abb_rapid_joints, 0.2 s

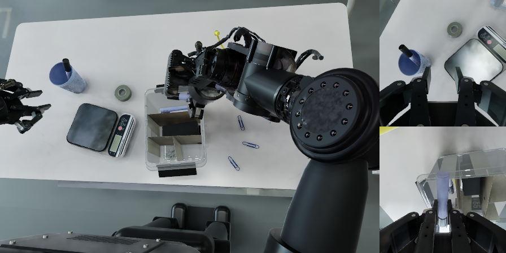R joints 98 -17 -35 73 -100 14 27, 409 -71 181, 14 39 -91, -99 7 -12, 16. L joints -103 72 38 -109 113 -23 -12, 375 310 237, 47 -22 -86, -78 -55 -29, 38. Camera 161 -193 851, 24 17 -95, 7 -98 -16
T_ROB_R: MoveAbsJ [98.4,-16.9,-35.1,72.6,-100.3,13.7,27.0], vmax, fine, tool0;
T_ROB_R: g_MoveTo 15.8;
T_ROB_L: MoveAbsJ [-102.8,72.3,37.9,-108.6,113.1,-22.6,-11.7], vmax, fine, tool0;
T_ROB_L: g_MoveTo 38.2;

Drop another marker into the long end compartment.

T_ROB_R: MoveAbsJ [98.2,-12.1,-34.1,69.0,-101.0,13.4,28.2], vmax, fine, tool0;
T_ROB_R: g_MoveTo 0.0;
T_ROB_L: g_MoveTo 38.9;
